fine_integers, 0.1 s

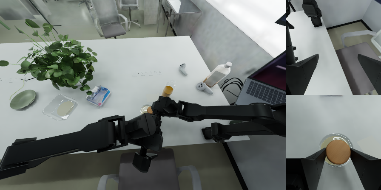R 161 48 61, 29 63 -71, 91 -41 1, 45. L -20 52 187, -25 -68 -69, -94 34 0, 86. Camera -1 114 603, 46 -3 -88, -7 -100 0
16102,4758,6114,-21669,-14162,-8955,4543,-1995,5223,18707,13860,-19758,5920,8600

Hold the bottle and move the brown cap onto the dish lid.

16243,5152,5997,-21691,-14174,-8902,51,-2010,5229,18710,13840,-19768,5920,8598
